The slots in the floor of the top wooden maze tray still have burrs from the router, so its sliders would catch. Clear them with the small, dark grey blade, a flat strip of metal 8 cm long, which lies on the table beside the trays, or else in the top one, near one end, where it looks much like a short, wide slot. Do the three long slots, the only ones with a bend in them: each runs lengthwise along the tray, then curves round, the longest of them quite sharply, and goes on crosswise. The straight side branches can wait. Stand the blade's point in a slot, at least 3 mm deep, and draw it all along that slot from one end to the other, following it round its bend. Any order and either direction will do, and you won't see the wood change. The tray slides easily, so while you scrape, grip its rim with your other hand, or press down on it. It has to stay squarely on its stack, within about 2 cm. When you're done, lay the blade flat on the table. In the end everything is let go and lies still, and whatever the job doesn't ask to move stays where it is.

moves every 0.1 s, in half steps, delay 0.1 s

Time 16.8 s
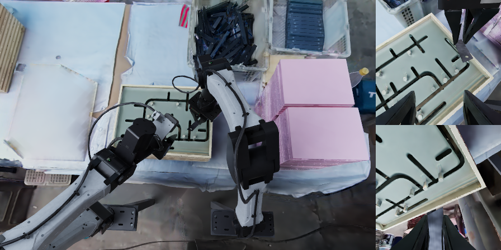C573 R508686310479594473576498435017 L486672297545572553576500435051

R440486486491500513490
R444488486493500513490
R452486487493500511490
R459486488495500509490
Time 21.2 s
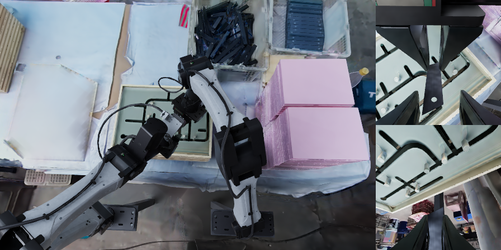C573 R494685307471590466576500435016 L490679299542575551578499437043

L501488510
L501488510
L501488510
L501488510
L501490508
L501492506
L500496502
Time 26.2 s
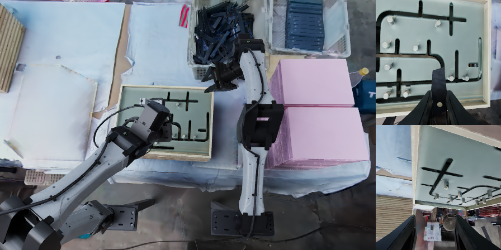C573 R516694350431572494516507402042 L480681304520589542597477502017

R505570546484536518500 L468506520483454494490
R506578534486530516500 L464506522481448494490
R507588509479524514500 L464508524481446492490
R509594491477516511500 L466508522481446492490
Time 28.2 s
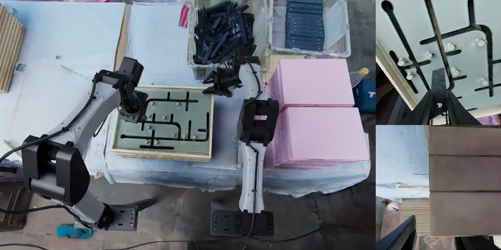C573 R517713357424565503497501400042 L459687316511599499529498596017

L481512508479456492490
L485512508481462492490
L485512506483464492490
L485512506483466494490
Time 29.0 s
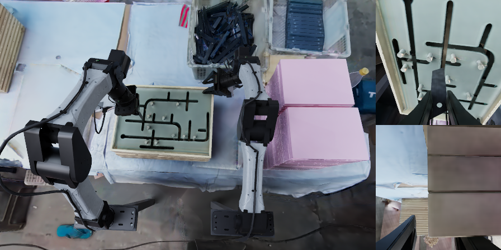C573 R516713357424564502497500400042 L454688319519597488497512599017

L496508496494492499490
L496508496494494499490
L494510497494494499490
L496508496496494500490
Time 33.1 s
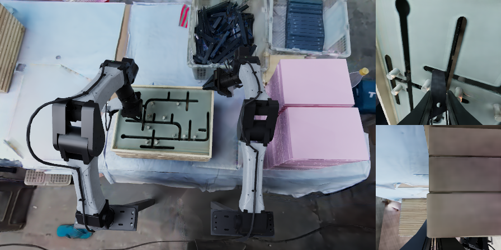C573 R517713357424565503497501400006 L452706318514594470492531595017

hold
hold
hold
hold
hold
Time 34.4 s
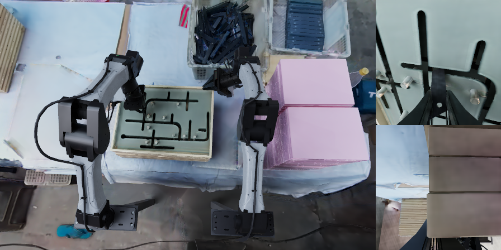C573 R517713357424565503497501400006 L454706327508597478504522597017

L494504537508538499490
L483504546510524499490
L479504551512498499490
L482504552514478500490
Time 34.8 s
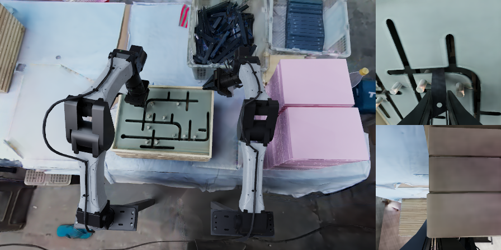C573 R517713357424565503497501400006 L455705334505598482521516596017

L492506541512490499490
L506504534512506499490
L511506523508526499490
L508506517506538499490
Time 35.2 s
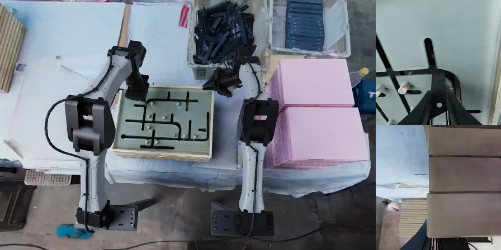C573 R517713357424565503497501400006 L455705340506599489520509597017

L507506513506546499490
L507506511506550501490
L507504513506554501490
L508504515506554501490
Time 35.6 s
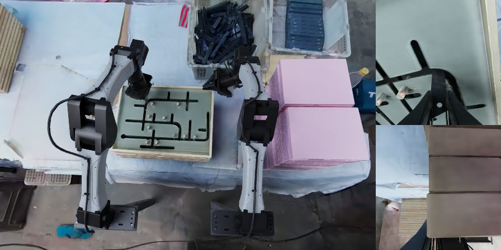C573 R517713357424565503497501400006 L456705341504599491538507592017

L508506515506556499490
L506506515504554502490
L505504513504554502490
L505504513506554501490
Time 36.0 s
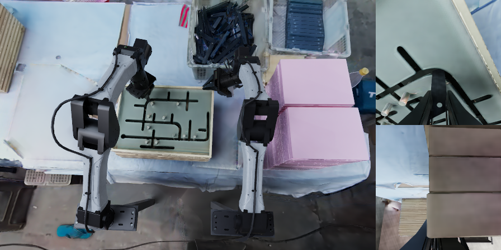C573 R517713357424565503497501400006 L458706343502600492560505580017

L505502511506554501490
L507502511504554500490
L509502511504552500490
L511502511504552500490
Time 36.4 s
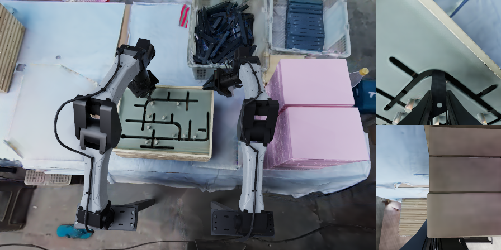C573 R517713357424565503497501400006 L460706344501600493580503560017

L511502509504554500490
L513502509504556500490
L515504508504558500490
L513504509502558500490
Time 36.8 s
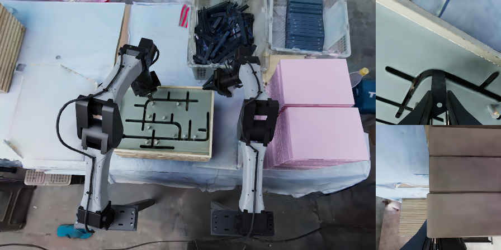C573 R517713357424565503497501400006 L461706344500600495592503538017

L515504508502558500490
L517504506502558500490
L521502506504556500490
L525502505504554498490
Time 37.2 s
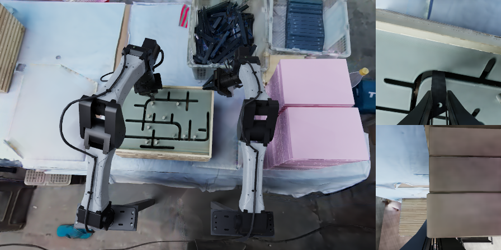C573 R517713357424565503497501400006 L464706344498600495599502512017

L536504502503554494490
L548504499503552490490
L558502496503546490490
L566504493503540490490
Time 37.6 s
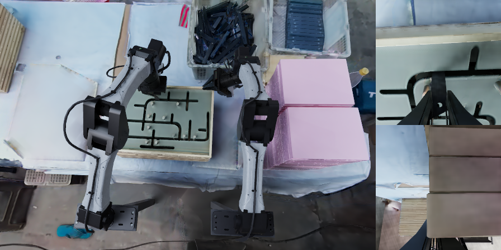C573 R517713357424565503497501400006 L469706344499600497599501488017

L568504493503522490490
L568504495503508488490
L562504495501486488490
L554504496499468488490
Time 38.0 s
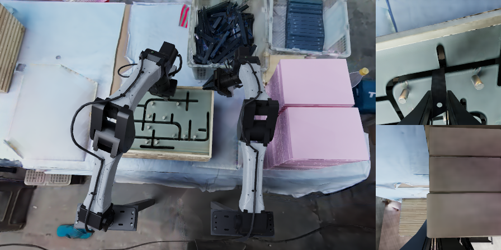C573 R517713357424565503497501400006 L479706342501600500598499479017

L550504497499454488490
L550504495499448488490
L554504494499458488490
L560506494499470488490
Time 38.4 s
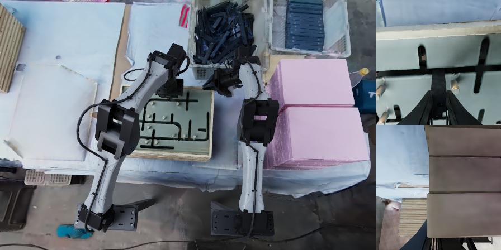C573 R517713357424565503497501400006 L486706341503600501600497499017

L566506495503482488490
L570506492503490488490
L565506491503496488490
L559506492503498488490
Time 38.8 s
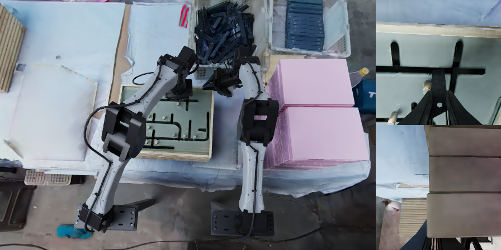C573 R517713357424565503497501400006 L495706341506600505600494504017

L541508491501498490490
L535508492499514492490
L531510493499524494490
L528510495499528494490
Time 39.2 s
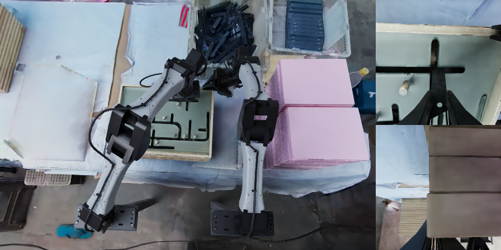C573 R517713357424565503497501400006 L501706340509599507600491500017

L530508495501528494490
L530506497501528492490
L532504497501528492490
L532506499501526492490
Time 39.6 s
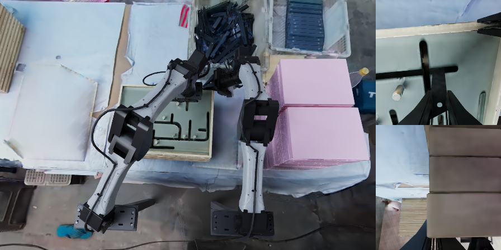C573 R517713357424565503497501400006 L503706340510599508599491490017

L530504499501520494490
L528504497504514498490
L522502498502508498490
L516502498500506498490
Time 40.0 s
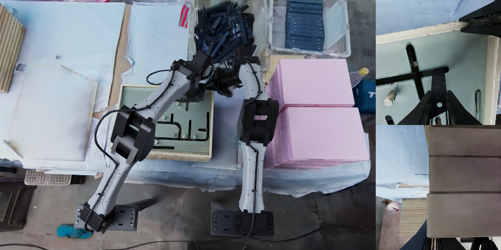C573 R517713357424565503497501400006 L506706340511599509598491482017

L510504499500506496490
L508506497498504496490
L506506495
L506506495
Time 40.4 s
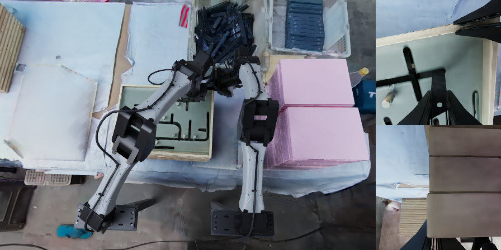C573 R517713357424565503497501400006 L507706340511599510598491481017

L506506495
L506506495
L506506495
L506506495
L506506495
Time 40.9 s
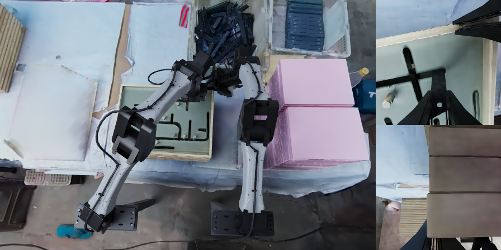C573 R517713357424565503497501400006 L507706340511599510598491480017

L506506495
L506506495
L506506495
L504504496
L504502496
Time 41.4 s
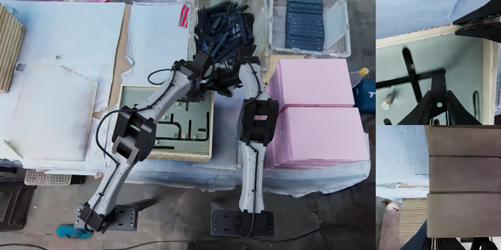C573 R517713357424565503497501400006 L507706340512599510598490480017

L504502496
L503502494
L497472494502500500490
L491442493504500500490
L476416482506496501490
L465390476508494503490
L444382470511492505490
L426388468509488509490
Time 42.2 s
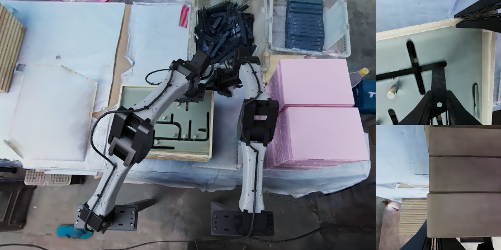C573 R517713357424565503497501400006 L505700336512599508598489480017

L423414478511488513490
L410436488512486517490
L391452494510482521490
L377454501513480523490
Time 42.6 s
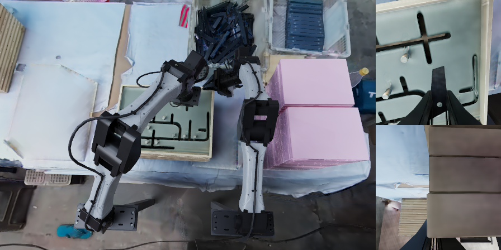C573 R517713357424565503497501400006 L499694329511599505598491481017

L370452510515480523490
L371450512519482524490
L371452512519484524490
L397456513518488522490
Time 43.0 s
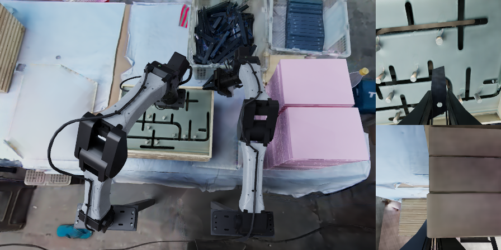C573 R517713357424565503497501400006 L485694326505600503599496489017

L397458513517490524490
L388462508517490524490
L374462504515488527490
L392458510517490524490
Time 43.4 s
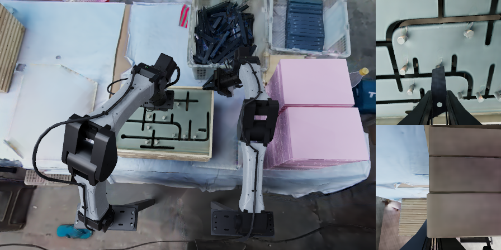C573 R517713357424565503497501400006 L474694325500600503600500493017

L392456510517490524490
L388460504517490526490
L377462501515488529490
L392460506515490527490
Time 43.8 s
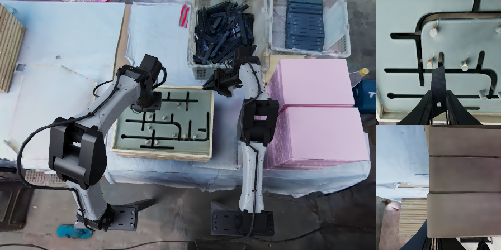C573 R517713357424565503497501400006 L462694323495600503600505497017

L402460507515492525490
L410462504515492525490
L412462502513492525490
L418462503513492523490
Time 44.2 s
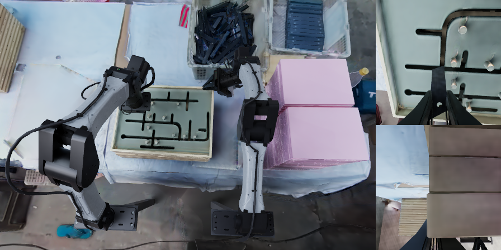C573 R517713357424565503497501400006 L452694323491600503600509500017

L424462504513494523490
L430462504513494523490
L434462505515494523490
L434460505514494521490
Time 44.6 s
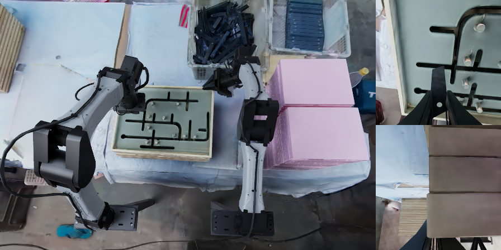C573 R517713357424565503497501400006 L448694322489599502599511501017

L434460503514494521490
L434460503512494521490
L440462504512494521490
L446462504512494521490
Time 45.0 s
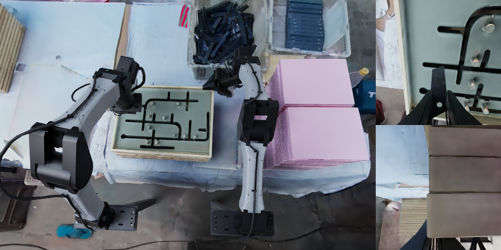C573 R517713357424565503497501400006 L445694322488599503599512502017

L450462503512494519490
L452462503512494519490
L452462505512494519490
L452462505512494519490
L458466505512496517490
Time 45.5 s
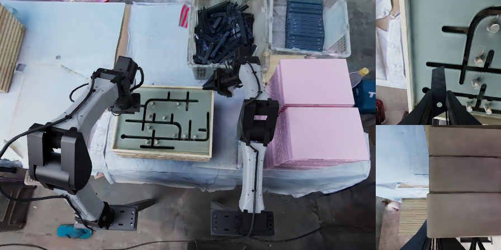C573 R517713357424565503497501400006 L444692322486599504599514503017

L468478503508498515490
L480492500503498512490
L488500499501498508490
L494502499
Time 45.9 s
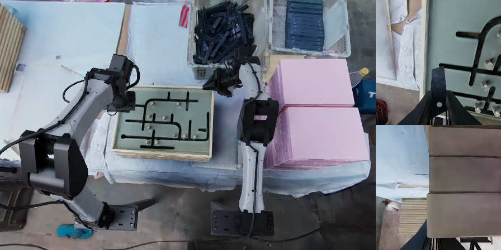C573 R517713357424565503497501400006 L439689323480598508598520505017

hold
hold
hold
hold
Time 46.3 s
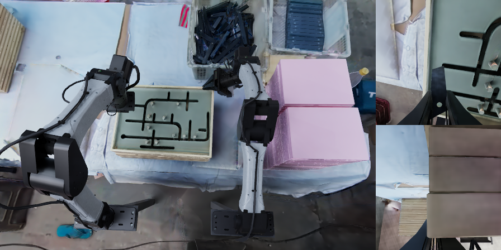C573 R517713357424565503497501400006 L439689323479597508598521505017

L504520498492500501490
L506534495488500503490
L507544493485500506490
L508540495487500505490
L508534497489498505490
L508528499490498505490
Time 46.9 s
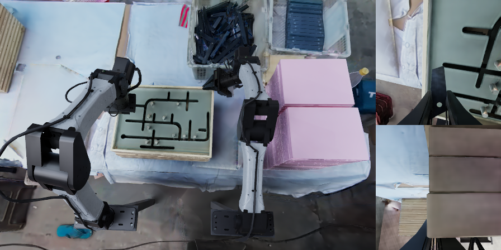C573 R517713357424565503497501400006 L438693322477597503597523504017

L510528499490500505490
L512528501490500503490
L514524502490502503490
L515518504494502503490
